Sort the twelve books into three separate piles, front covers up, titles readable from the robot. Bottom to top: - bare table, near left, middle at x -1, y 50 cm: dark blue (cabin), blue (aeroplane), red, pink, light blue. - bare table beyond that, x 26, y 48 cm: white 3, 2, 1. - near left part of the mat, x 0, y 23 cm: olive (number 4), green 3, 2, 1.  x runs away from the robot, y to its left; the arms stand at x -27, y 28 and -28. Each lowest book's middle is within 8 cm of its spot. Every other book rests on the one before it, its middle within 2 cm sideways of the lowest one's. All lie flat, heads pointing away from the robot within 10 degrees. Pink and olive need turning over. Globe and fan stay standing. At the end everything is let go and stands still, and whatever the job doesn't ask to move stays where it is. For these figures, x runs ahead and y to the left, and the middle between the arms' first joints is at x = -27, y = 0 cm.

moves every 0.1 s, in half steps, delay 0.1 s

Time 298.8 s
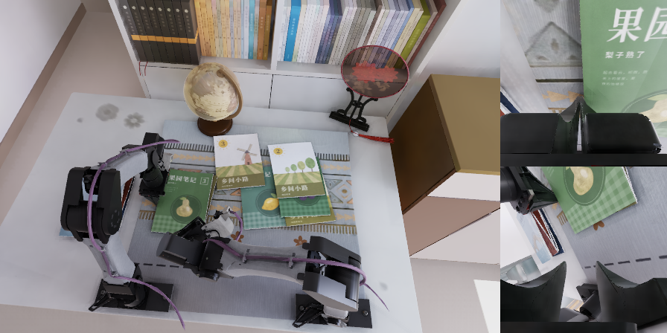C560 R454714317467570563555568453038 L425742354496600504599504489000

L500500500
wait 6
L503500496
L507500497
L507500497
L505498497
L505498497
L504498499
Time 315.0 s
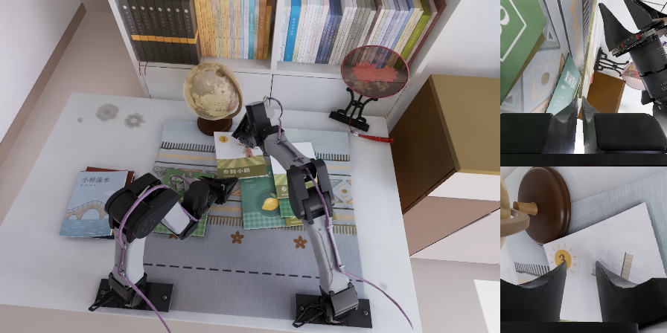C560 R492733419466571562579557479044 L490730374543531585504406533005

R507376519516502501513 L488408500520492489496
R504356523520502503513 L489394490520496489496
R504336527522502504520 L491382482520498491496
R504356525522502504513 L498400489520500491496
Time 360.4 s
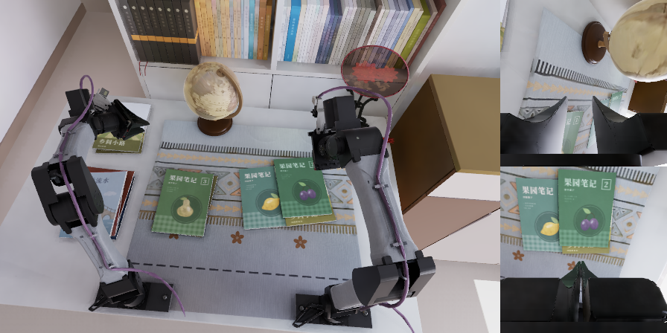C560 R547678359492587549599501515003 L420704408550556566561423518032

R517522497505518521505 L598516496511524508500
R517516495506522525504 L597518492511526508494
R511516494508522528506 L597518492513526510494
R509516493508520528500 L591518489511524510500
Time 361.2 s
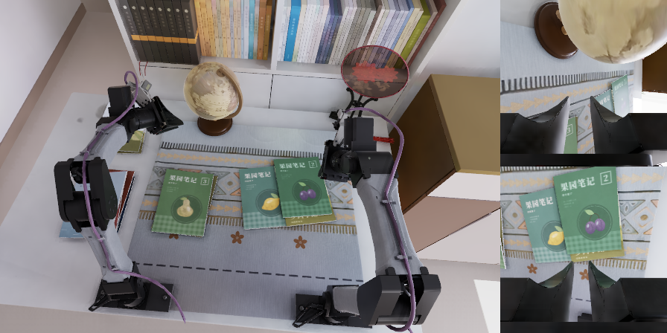C560 R554689357484582555596525492020 L450703409563548561569430484025

R502516488503520533507 L594528483512526512495
R500514490503518531500 L588528484512526512500
R500514488503518531506 L590534482512526512500
R498514488503516533506 L592538485512526512500
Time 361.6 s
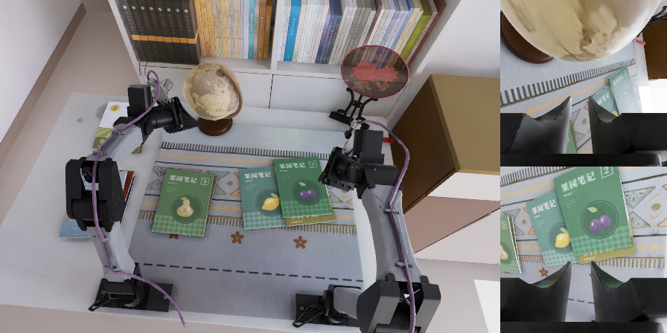C560 R555693355479579557592536483027 L462702408568546558570435469022

R498514486503516531500 L592542485510524512500
R496514485501516533507 L594550485510524514494
R494514485501516533506 L593556491510522514494
R494514487501516533500 L594560495510522514500
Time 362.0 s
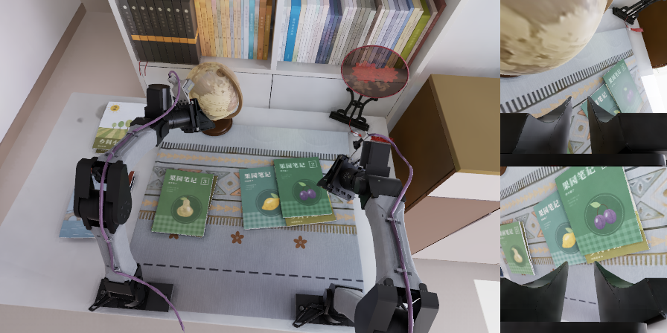C560 R556698352474576559583549474037 L476701406573543554568443454017

R492514485501516533506 L596566497510520516500
R493514483501516533506 L597560502512518516500
R493512483501514533500 L597554504514516514500
R493512483498514534507 L596552506516514515494
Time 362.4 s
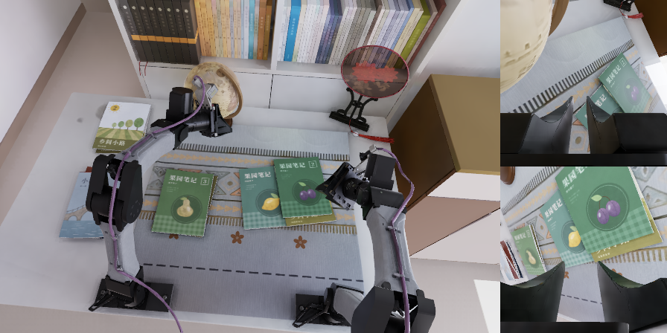C560 R556703349469573561572560466042 L490705405575543549566452442017

R491512482498514534507 L594558505514512516494
R491512480498512534500 L592560505513512518500
R489512480498512534506 L594562507513508518500
R489512480496512534506 L594564507513506518500
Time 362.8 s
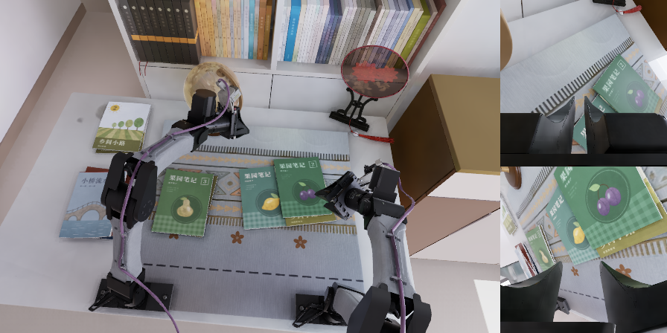C560 R556707345463569562559569458051 L504707406576543549564462433011

R489512480496512534500 L594566507513504518500
R489510480497512532506 L592568505513502518500
R489510478497510532506 L592570505513500520500
R489510478497510532500 L591570503513498520500
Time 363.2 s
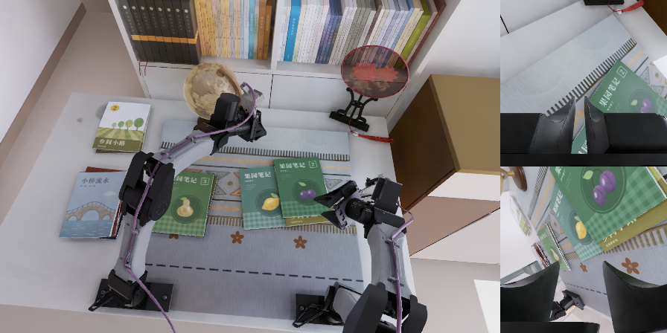C560 R555712341457566561544575451059 L519710407574543551564474428011

R492502489500506524500 L589574498511496522495
R492492497502502514500 L588580494511496522495
R493486503505500509500 L580582495509494522500
R497488504505500505500 L556576495505494519500
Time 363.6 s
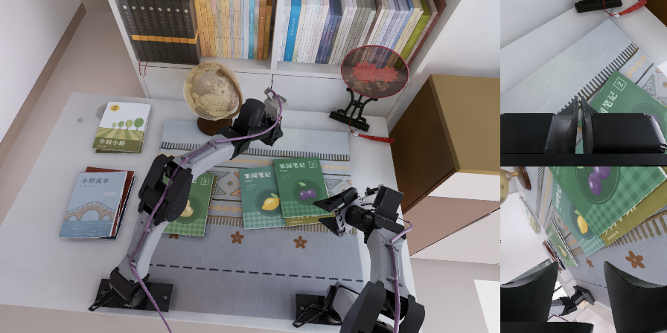C560 R554713339453564561536577447060 L534713407572544554566485426003

R499490504506500503500 L546576493503494519496
R500490502 L542572493501494516500
R500492500 L540570492502494514500
L539574486500496514500
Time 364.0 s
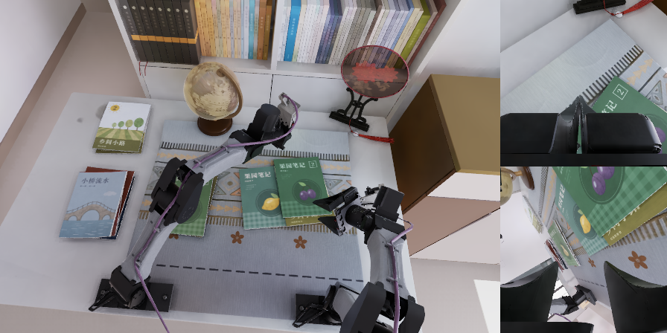C560 R554712340453562563535578449060 L539715407568545558568491427000

L535574483498498514500
L531572487498498512500
L526570488498498512500
L527570486498498512500
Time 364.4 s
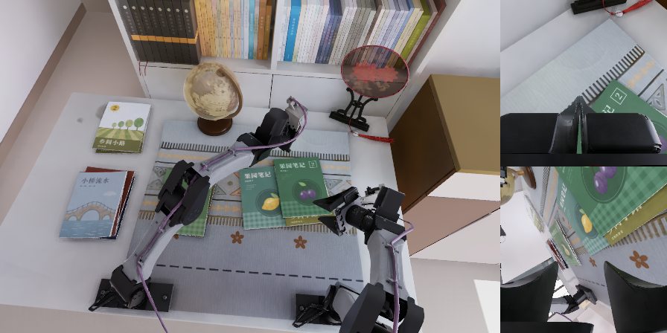C560 R554712340452562563535579449060 L543717407566545560569495428000

L527568484498498512500
L529570482496500512500
L523568483494500509500
L516566486494500509500
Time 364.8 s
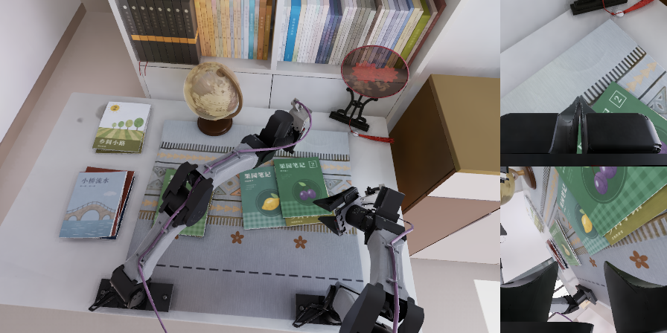C560 R554712340452562563535579449060 L545718406564546561570497429000

L512564486495500507500
L512562486495500507500
L512564486495502507500
L514564486495502507500
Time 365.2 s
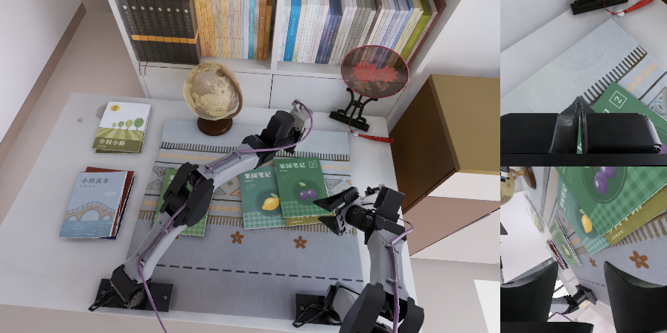C560 R554712340452562563535579449060 L545719406564546562570498429000

L512558486495502507500
L508538489
L505510497
L500492502
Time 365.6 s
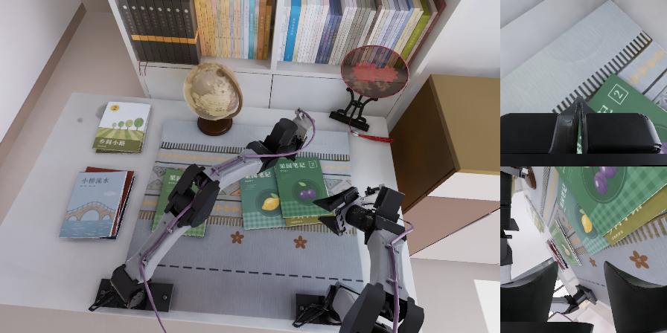C560 R554712340452562563535579449060 L547727404563550560570498428000

L497492504
L499492504
L499492504
L500492502
L500492502
L500492502
L500492502
L500492502
L502492500
L502492500
L500494500
L500496500
hold
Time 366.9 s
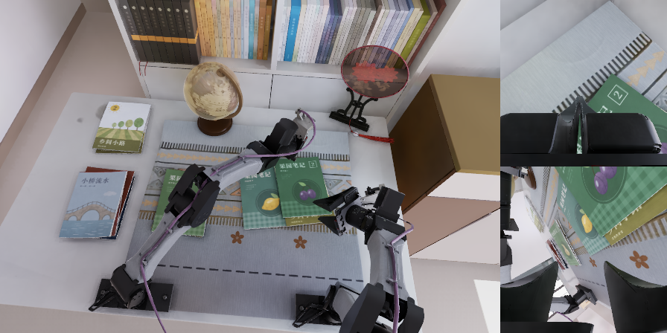C560 R554712340452562563535579449060 L547727404563550560570498428000

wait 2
R491526507503500505500
R482552511509502508500
R469574505506502515500
R462578498499500520500
R465556492493498519500
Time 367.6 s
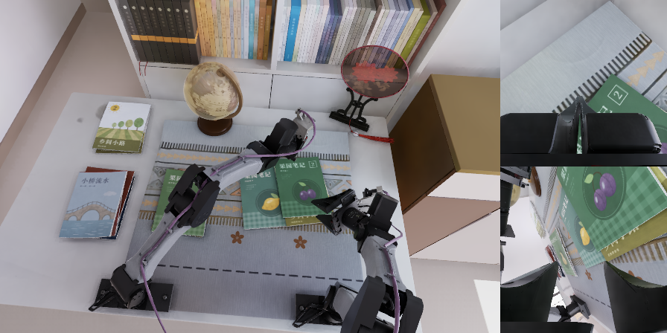C560 R553721343454553571535584459060 L547727404563550560570498428000

R474544498489498516500
R481536507492498511500
R485538508492498509500
R485536504490498509500
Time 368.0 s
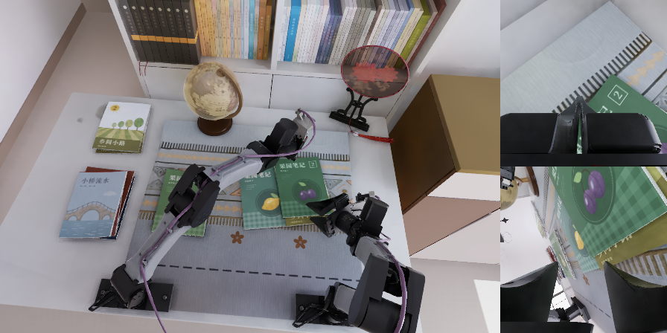C560 R551727345452552571531586458060 L547727404563550560570498428000

R488532502491498507500
R488528502493498505500
R488524500493498505500
R488524498491498505500
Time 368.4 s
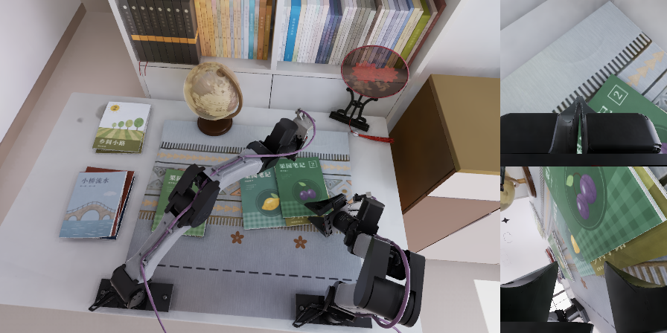C560 R551731346451552570530586458060 L547727404563550560570498428000

R490524498493498503500
R490526500493498503500
R490522498493498503500
R490518496491498503500
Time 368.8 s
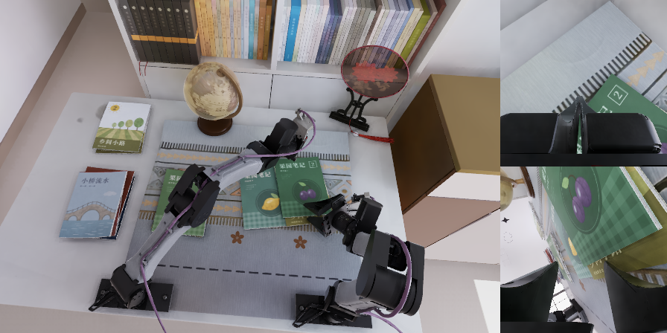C560 R551733347451552570530586458060 L547727404563550560570498428000

R490512496493498503500
R492512497494498501500
R490512496494498501500
R490512496494498501500
R493512495494500501500
R497512495
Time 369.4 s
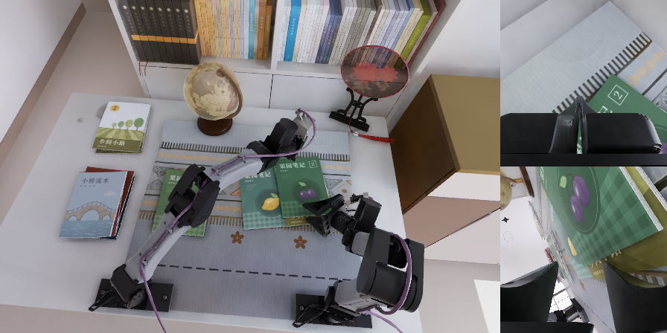C560 R550733347450551570529586458060 L547727404563550560570498428000

R497512495
R495508503
R496502512
R496500524
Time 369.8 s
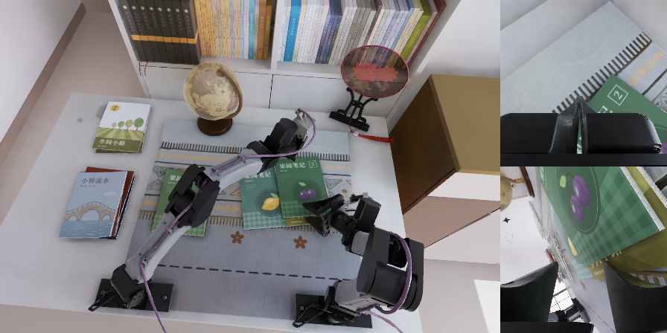C560 R549733347450552569528586457059 L547727404563550560570498428000

R499500530
R502500535
R505498533
R507498534
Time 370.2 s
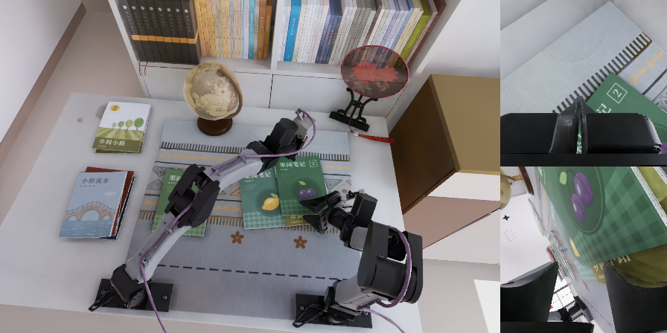C560 R547733350447552567527585455059 L547727404563550560570498428000

R510496536503504494500
R512500536503504494500
R513500534503504492500
R513498531503504492500
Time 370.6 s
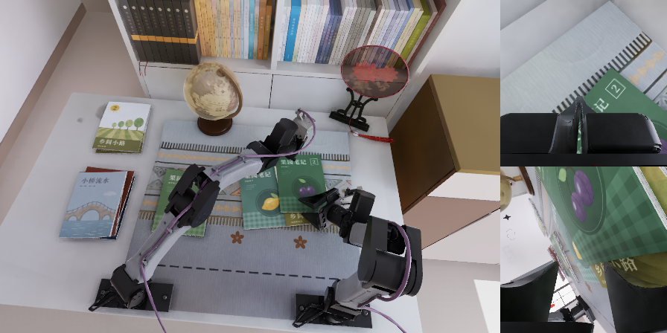C560 R547733352446552566526585455059 L547727404563550560570498428000

R514502529504506490500
R514502527504506490500
R514500525504506490500
R515498523504506490500
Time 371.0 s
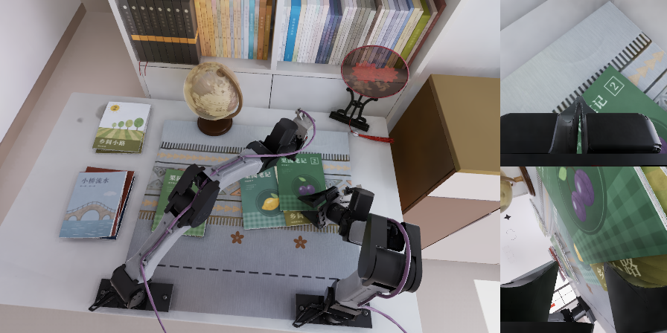C560 R546733353446552566526585455059 L547727404563550560570498428000

R517498521504504490500
R500500500500500500500
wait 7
R511498498500502498500 L501530496
R519494493501504496500 L504558490
R526492492503506494500 L500586486
R536492490506508491500 L500600486495500505500
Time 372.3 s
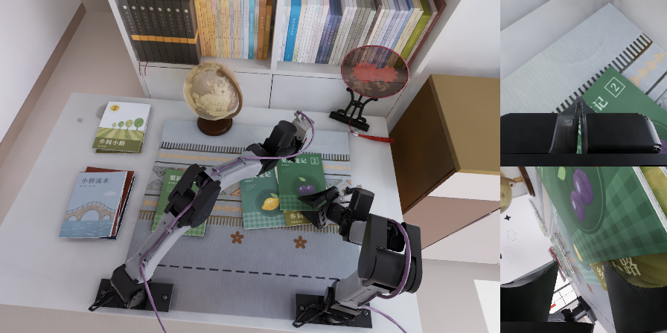C560 R547733352447553566526585453059 L547730404564546561570498428000

R545494487506510489500 L500614486495500507500
R536498492506506491500 L500622486492500509500
R521502495508502491500 L495640481490500513500
R511502498505500495500 L491632480488500514500
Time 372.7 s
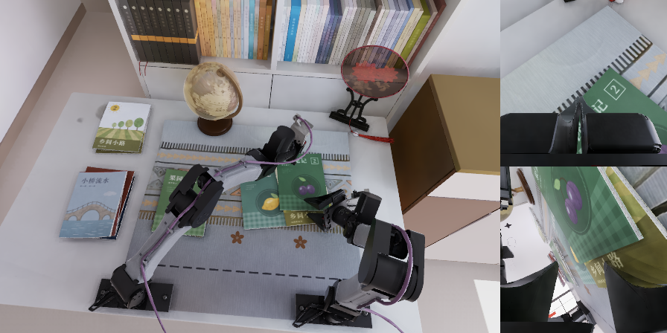C560 R552733351451554569526584453059 L548733404566543562569498428000

R511502498505500495500 L491612482488500512500
R509502497 L492588487490500511500
R509502497 L494578489492498509500
R511502498 L494578489490498511500
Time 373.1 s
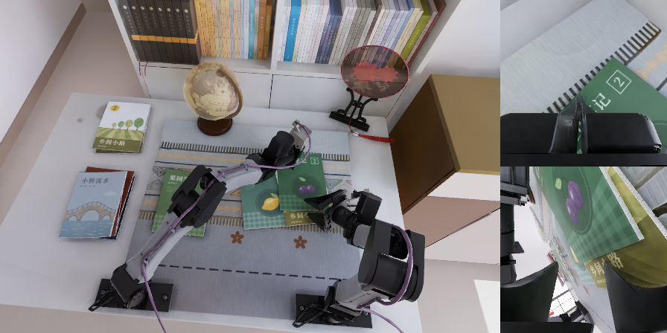C560 R552733351451553569527585454059 L548737404565544562569498428000

R509502497 L494580487490500511500
R501502506 L494574485490500509500
R493500517 L494572485490500509500
R483500530 L493570483490500511500
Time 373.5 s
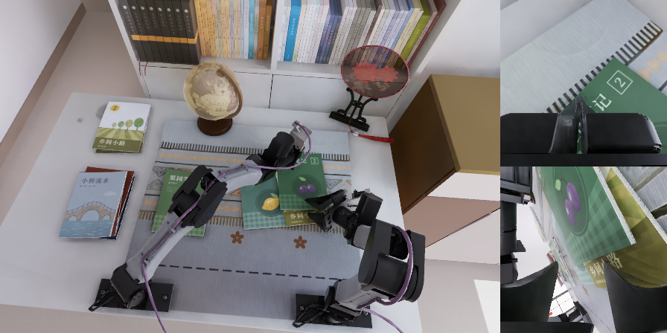C560 R552733351452552570528585456059 L548738404565543562570499428000

R475498541 L493570481490500511500
R479488539501504506500 L493570481490500511500
R487478532506506513500 L493570479488502510500
R493470527513506518490 L494570477488502510500
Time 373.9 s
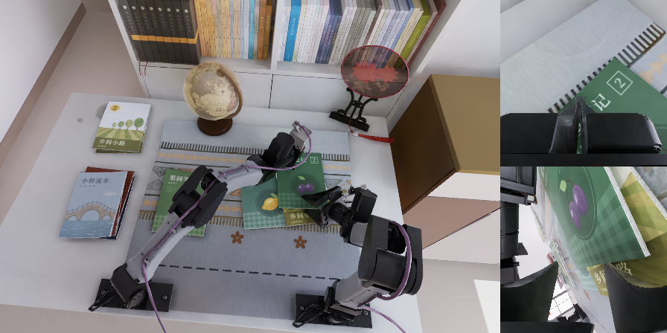C560 R549733355451551571528586457060 L548738405564543564571500430000

R494464521518506523489 L494570475486504510500
R493462517521504530477 L494570473486504510500
R491462515521502534483 L497572471486506510500
R494470513515502535473 L497572469484508510500
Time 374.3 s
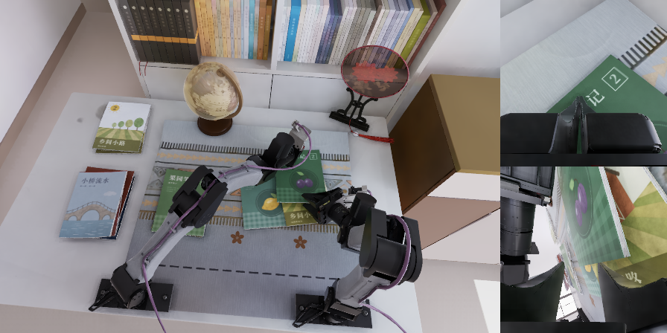C560 R549731357450536578520593470034 L547738406562542566573501431000

R493474515511502534482 L497574467484508510500
R496484513507500530474 L499568467484508510500
R498492512504502525483 L499560467484510510500
R500490512499502520494 L499540469484510510500
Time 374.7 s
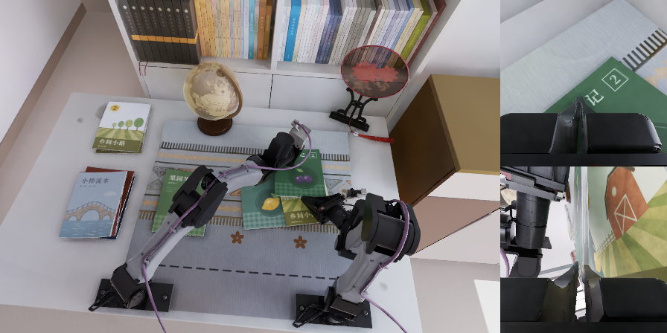C560 R548730357446523581507597476005 L547737406562541567573501432000

R502486512498502514500 L498520473484510510500
R502472514500502510500 L500490476484510510520
R502464514501500508500 L500462478487508506520
R504460515503500507496 L503450482489508502515
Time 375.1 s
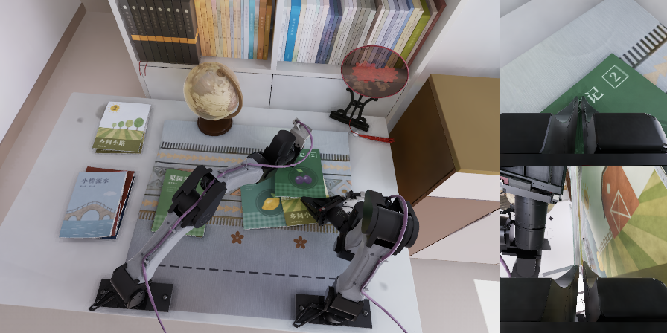C560 R547730357445525580502596472005 L545737405560548565573502431018

R504446515510500504497 L513428484494510497514
R506438515512500502497 L516406488499508494513
R506432513512500500497 L517384493502508490520
R506430513512500500497 L519368495504506488514
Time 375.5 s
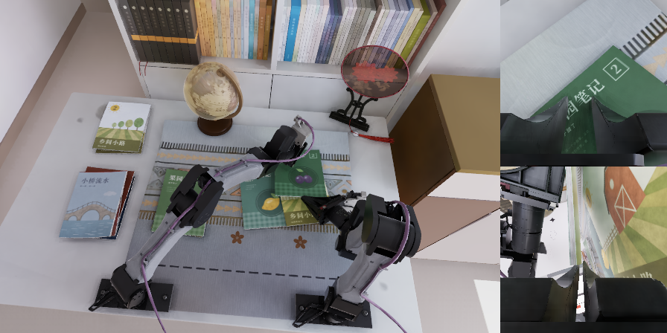C560 R548726357446525580500595469004 L544735403558555560572501430037

R504442513514498498497 L520372499509506485508
R507436507515498496497 L522354504511504484514
R505446507512498498497 L521358508513504482513
R506432503515496496497 L522336512515502480507
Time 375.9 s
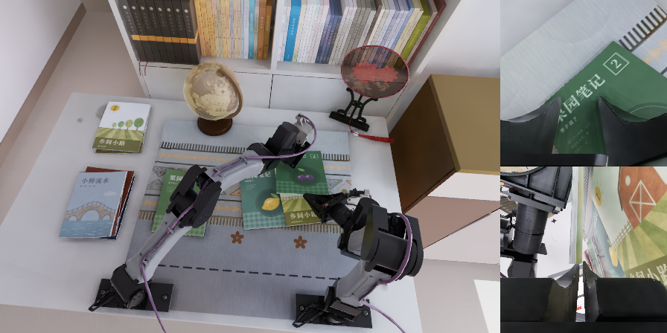C560 R549721357447525581500595470004 L544732401557559557571500429057

R502446502515494496497 L520346511515502480513
R501450506517494497497 L520354515518502479513
R502442500515492496497 L518344515518500479507
R500446500512492498497 L514350514515500480500
